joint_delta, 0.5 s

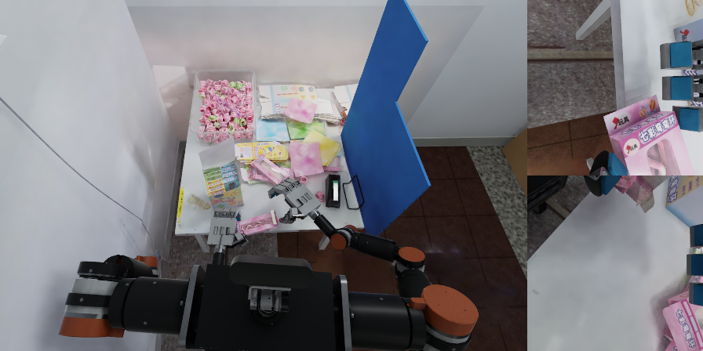R joints 144 -79 -9 67 -76 -35 -29, 451 -50 98, -5 24 -97, -99 -15 2, 92, tips -100 -50 145, -133 -159 144, -103 -173 142, -78 -194 139. L joints -96 -91 -11 76 -94 78 -107, 358 131 56, 9 -13 -99, 86 51 1, 55, tips -101 57 140, -114 138 143, -77 138 136, -47 148 130. Camera -85 13 1311, 50 2 -86, 6 -100 2

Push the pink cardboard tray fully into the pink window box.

R501514519529536516466509t500501500i497496499m497496500r497496499 L500495501498505502482499t500500500i500501500
